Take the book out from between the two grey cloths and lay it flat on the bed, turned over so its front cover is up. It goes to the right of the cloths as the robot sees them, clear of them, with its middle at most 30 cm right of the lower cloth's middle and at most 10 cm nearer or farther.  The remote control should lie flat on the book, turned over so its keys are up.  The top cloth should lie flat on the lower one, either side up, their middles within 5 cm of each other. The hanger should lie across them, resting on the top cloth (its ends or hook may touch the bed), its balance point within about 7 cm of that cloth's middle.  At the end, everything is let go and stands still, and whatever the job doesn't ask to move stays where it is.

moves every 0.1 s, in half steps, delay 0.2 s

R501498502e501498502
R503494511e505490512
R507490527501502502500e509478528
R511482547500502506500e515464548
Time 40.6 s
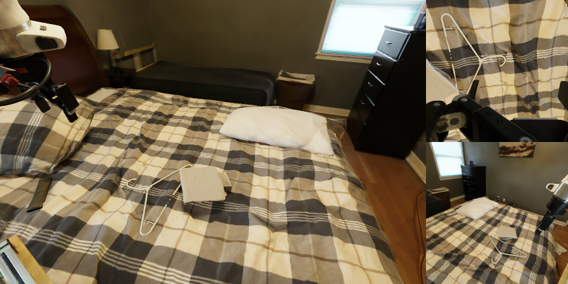C533 R404565372498597524407490534088e380491238

R521474571502504509500e524450574
R531470594501506511500e534436599
R544472615500508513500e541430622
R560478632500510513500e549428646
R576488647499514512500e558430667
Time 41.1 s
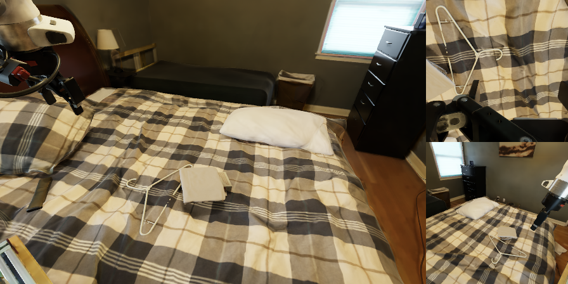C533 R405562377496597526407487535088e382488243

R595500659499516512500e565438684
R613516668499518512500e573452698
R630534675497520512500e583468709
R648554678497520510500e591488716
R663574677496522507500e596510720
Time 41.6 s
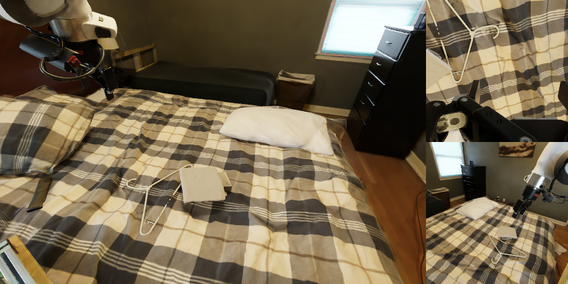C533 R419560402491596528412479543088e393477270

R677596670497522503500e601532719
R687618661496522501500e600556715
R636590619496516499500e575550657
R641602608497514497500e575566649
R650614600497516495500e578582641
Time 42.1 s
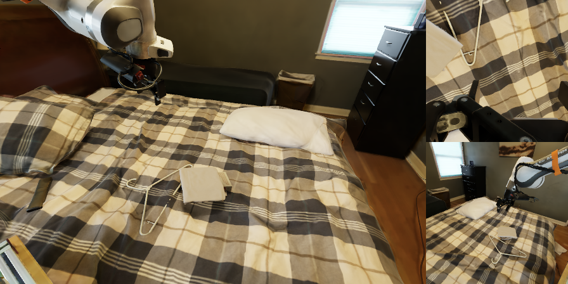C533 R447576428491596527421476556088e408479304

R673638594498518491500e583602645
R686664583495518490500e589622647
R686682571493518488500e588640640
R676686560494514486500e584650627
R661682547494512486500e574654609
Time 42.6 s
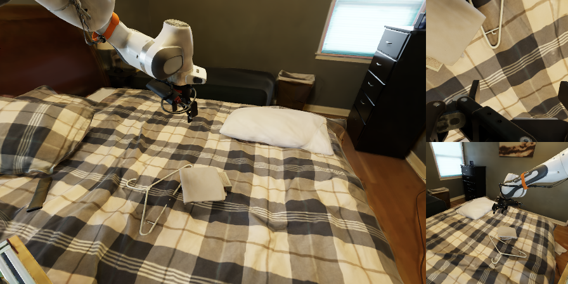C533 R474600441497597525427481566088e421493328

R646670534494508484500e565652590
R630656525494506484500e556644573
R613638518496504486500e548634556
R596618513498502487500e540620543
R580596511498500487500e533602530
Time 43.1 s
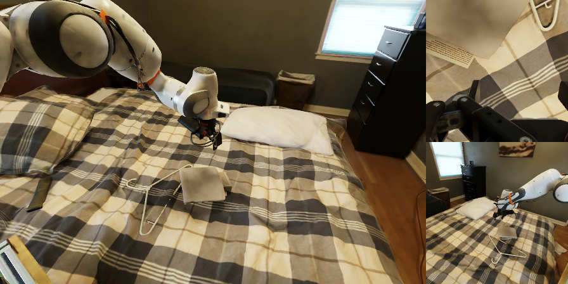C533 R499635444505598519433490573088e433516346

R566572511499500489500e525582520
R549544512500498492500e519560514
R536518513502498494500e512538508
R527502514502498494500
R521494512
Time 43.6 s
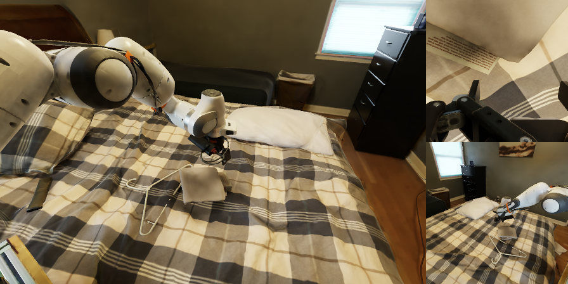C533 R509652443510598516433495574088e438531351

R518494511
R516496509
R515498506
R513500506
R508500502
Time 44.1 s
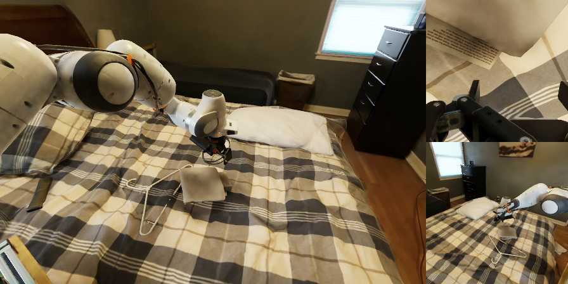C533 R511652444511598517433495574088e438533352

R504500501
hold
hold
hold
hold
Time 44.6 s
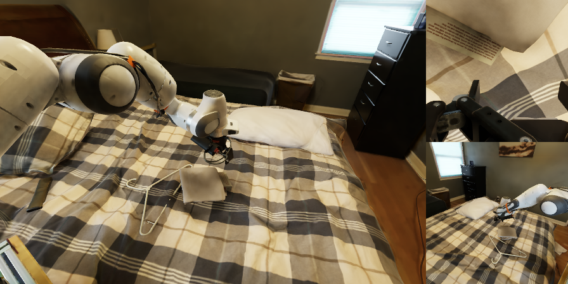C533 R512652444512598517433496574088e438534352

R502510501500500500460
R502520501500500500460
R504532501502500501460
R507540504502500499460
R509542505502500499460
R508544509504500499460
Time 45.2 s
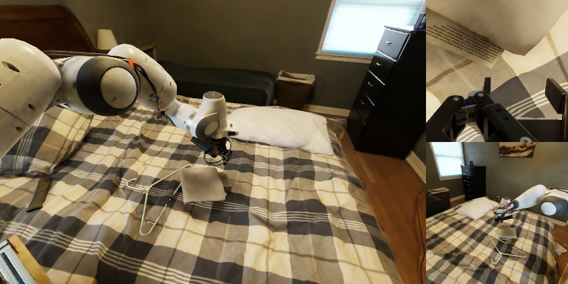C533 R512654444512598516433496574059e438536352

R508546509504500499460
R505548510504500499467
R504550509504500501478
R501552511504502501488
R508544502
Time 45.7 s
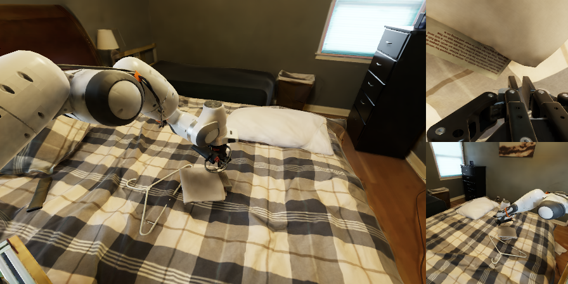C533 R513662444513598516432497574013e439541353

R514538496506502502500
R523522484506502502500
R529514473
R533506466
R534504462
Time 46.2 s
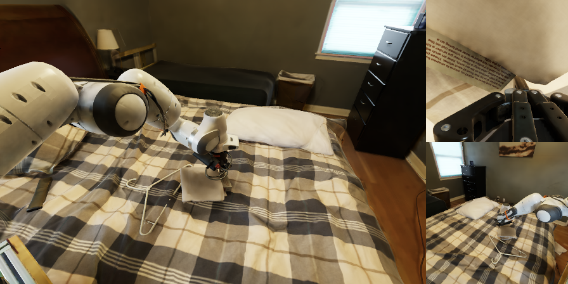C533 R515670442514598516432497573000e441547353

R530502461
R524502459
R519502456
R513500454
R508498450
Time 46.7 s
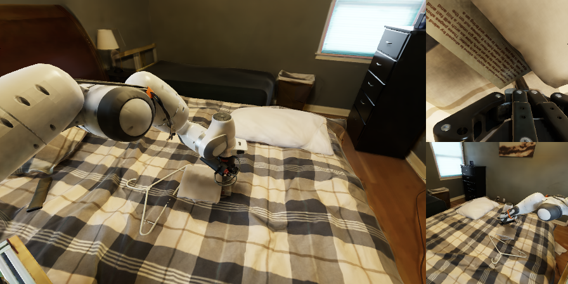C533 R524670436514598517432498574000e445548351

R505494447503502505500
R500492444503502505500
R496488441502502507500
R491488439502502507500
R487486438502502507500
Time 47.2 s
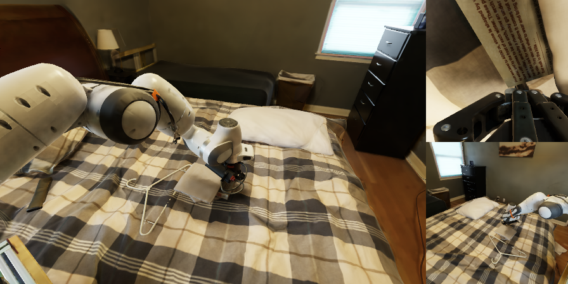C533 R530672428515597517432498574000e448546348

R480486453504502507500
R476486468504500507500
R492466471503500505500
R511446468503502505500
R507438454512502516514
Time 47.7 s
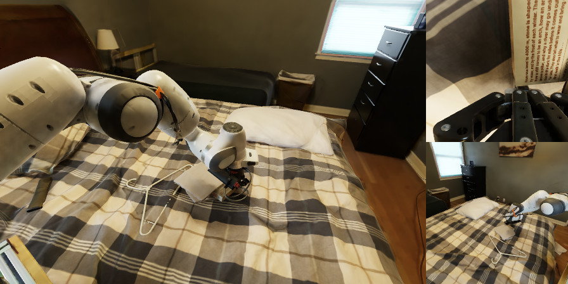C533 R532672421515597517432497573000e451542345

R496434441519502528507
R470444431526500541513
R450452429530500548500
R434456433533498551516
R424458438535498552508
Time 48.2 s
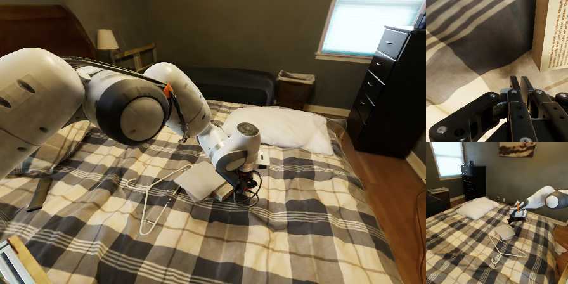C533 R536665413506597526434484574013e458536336

R421460444535498550515
R422458446535498550508
R433464464525496536507
R438464469523496534509
R440464476522498531509
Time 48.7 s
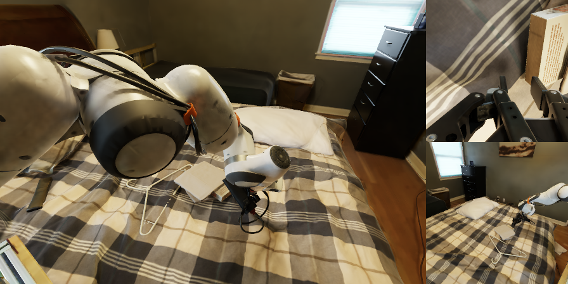C533 R530662401479587545444451567033e469531318

R439466480522498531507
R450472485516498523500
R456476487515498521508
R459478492515500519508
R458480494515500519507
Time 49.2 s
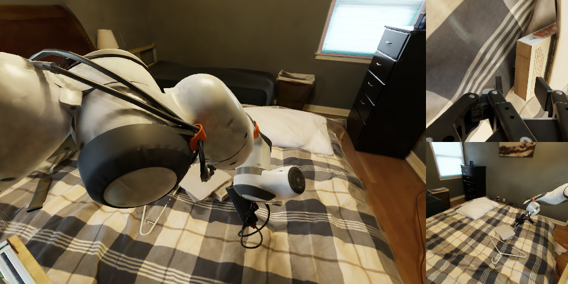C533 R525659395466577554452436560043e473531308

R460480493515500519500
R463482491513498520500
R463480491513498520500
R468482497513500518500
R474482503511500514500
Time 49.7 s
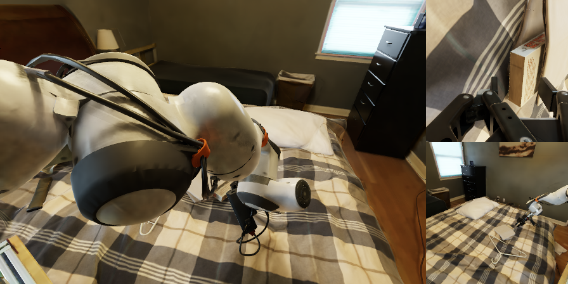C533 R522657392459570559458429556050e474532304

R477484508508500509500
R480484513507500506500
R479484515507500506500
R480484513507500506500
R481488507505500506500
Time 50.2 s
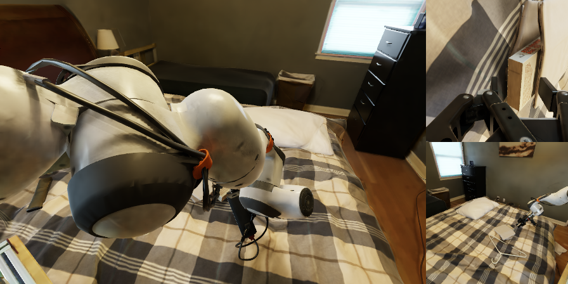C533 R521657390457567560460426554050e475532302

R487492500
R491496495
R495496494
R497496497
R499496498
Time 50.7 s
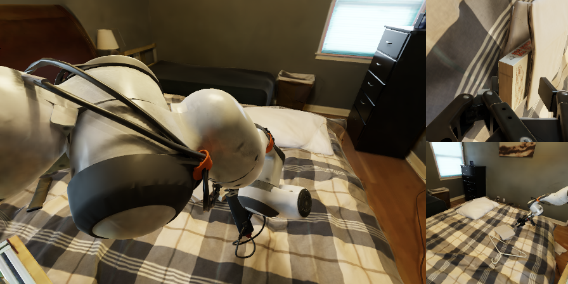C533 R519656392455564563463423552050e475532302

R498496499
hold
hold
hold
hold
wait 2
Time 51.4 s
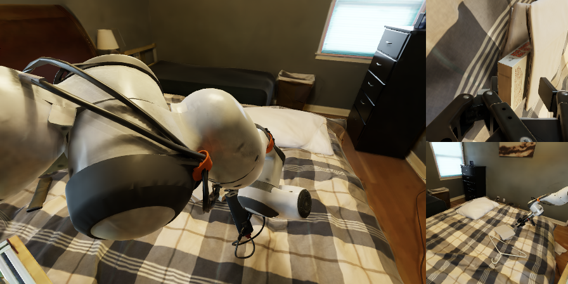C533 R518655392455564563463423551050e475532301

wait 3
R494520515
R485538529
R479554544498498499500
R477568556
R484572556
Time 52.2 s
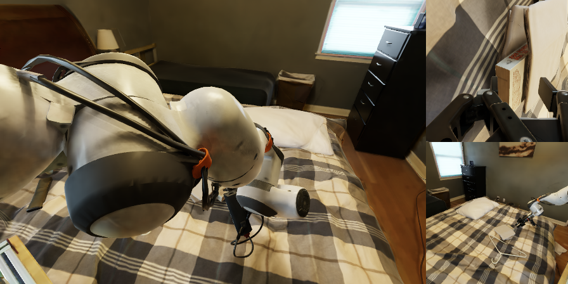C533 R516655393454563562463423551050e475532302

R493568552
R502554544
R508544538
R510532536
R508526538
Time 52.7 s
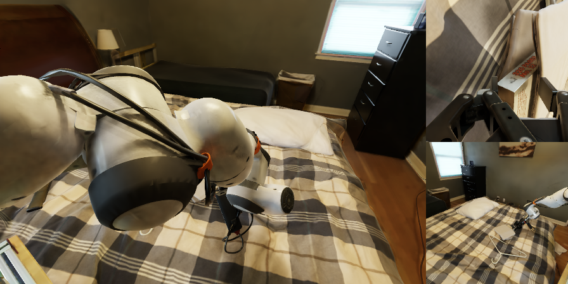C533 R510663399452564560462423552050e475536306

R509524534
R510522530
R511520526
R514520523
R513518520501504498460
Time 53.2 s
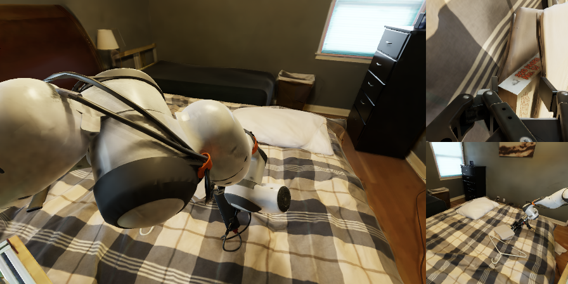C533 R509665402453564560462423552051e475538308

R509514513501502498460
R507508506500502500460
R504506501500500500460
R502506499500500500460
R501504498498500499460
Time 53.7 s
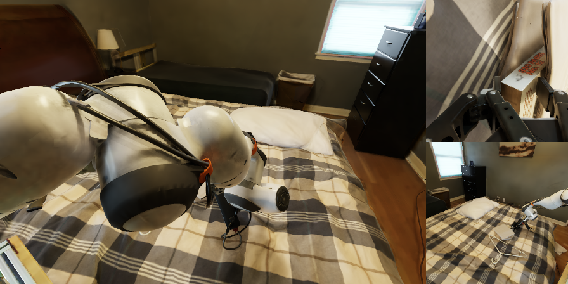C533 R510666405454564562462423551045e475541309

R501504498
R501504496
R501504496
R501504496
R512486489
R523470480
R531452472
R538436461
R534416454496498499490
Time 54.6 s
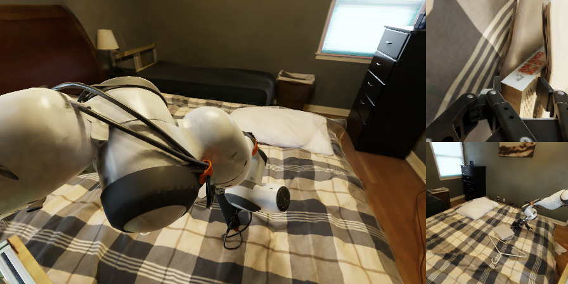C533 R512666405455564562462423551044e475541309

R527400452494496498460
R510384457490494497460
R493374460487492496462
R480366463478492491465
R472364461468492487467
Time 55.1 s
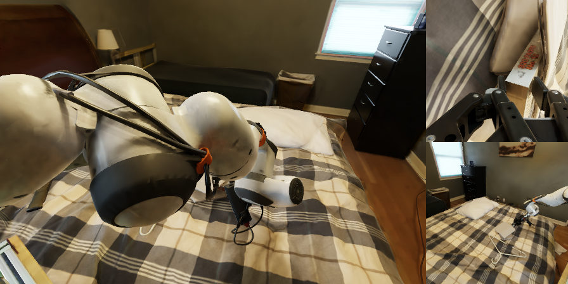C533 R521656403459566563461425553035e474535308

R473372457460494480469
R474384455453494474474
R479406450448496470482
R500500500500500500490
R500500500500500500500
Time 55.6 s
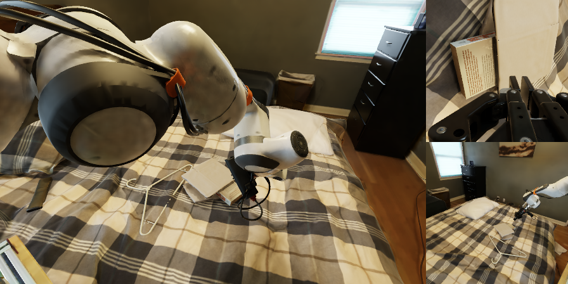C533 R523637402466581549452441565006e466518310

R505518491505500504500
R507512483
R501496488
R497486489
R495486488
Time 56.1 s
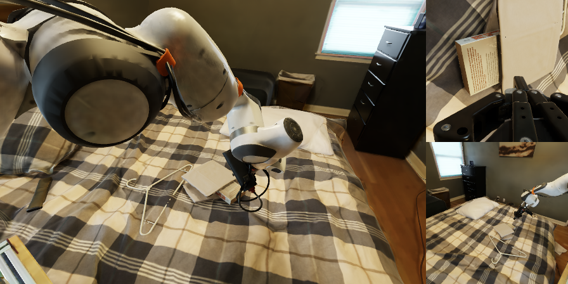C533 R524637403469584545451445568000e464516314

R493486488
R493488488
R491488489
R488488492
R485488496
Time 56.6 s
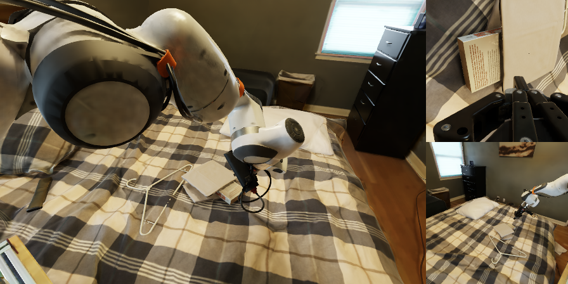C533 R525636403470584546450445567000e464516313

R485490496
R487492496
R493496496
R497500497
hold
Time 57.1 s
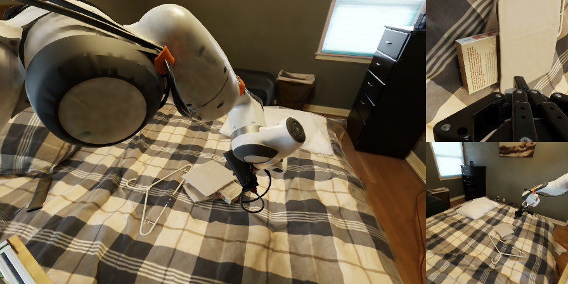C533 R524635402468583546450444566000e464515313

hold
hold
hold
hold
R509522484510500509524
R516544465518500516524
